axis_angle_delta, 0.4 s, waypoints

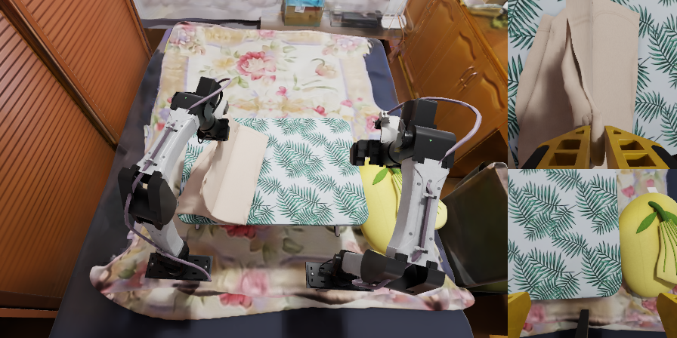R 268 -302 584, 46 -1 -89, 0 -100 1, 94. L 385 146 488, 33 -19 -93, -13 -98 16, 9. Camera -140 8 1198, 50 3 -87, 6 -100 0

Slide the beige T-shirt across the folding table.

right position: 0.0 0.0 0.0
left position: -1.5 -17.2 5.4; rotation: -0.84 0.11 -0.54 22.3; gripper: 0.0
